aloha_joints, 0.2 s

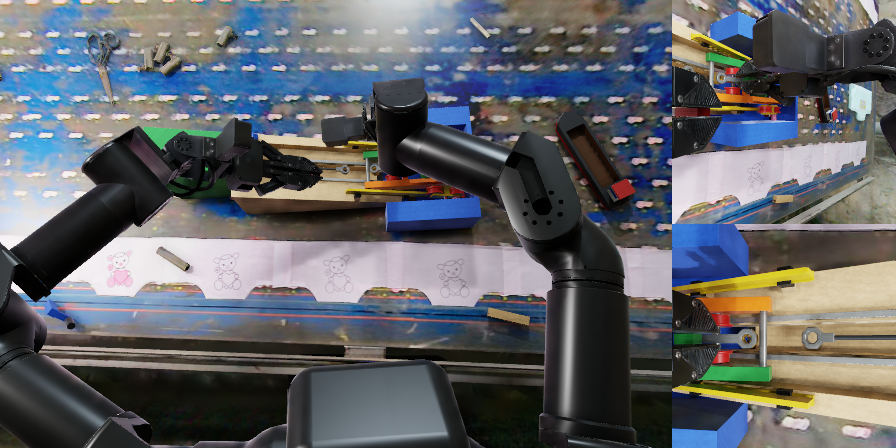R joints -93 -7 113 -65 -34 47 57, 535 -51 93, 0 -3 -100, 100 6 0, 9. L joints -86 61 -102 -97 58 3 -46, 465 100 220, 4 -83 -55, -100 -5 0, 8. Camera 153 -7 1102, 24 7 -97, 1 -100 -7
[-1.494, 1.072, -1.780, -1.688, 1.012, 0.048, -0.800, 0.07, -1.617, -0.130, 1.978, -1.129, -0.588, 0.825, 0.991, 0.09]

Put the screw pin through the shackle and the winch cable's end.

[-1.494, 1.072, -1.780, -1.688, 1.012, 0.048, -0.800, 0.00, -1.616, -0.123, 1.977, -1.124, -0.588, 0.827, 0.993, 0.00]
